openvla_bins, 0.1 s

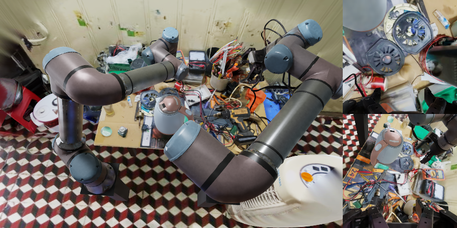R 303 -176 879, -36 22 91, -21 -97 15, 63. L -24 -240 1194, -6 38 92, -90 -43 11, 83. Camera 1069, 2 -49 -87

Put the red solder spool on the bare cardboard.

128 128 128 128 128 128 184 128 128 130 128 128 128 243
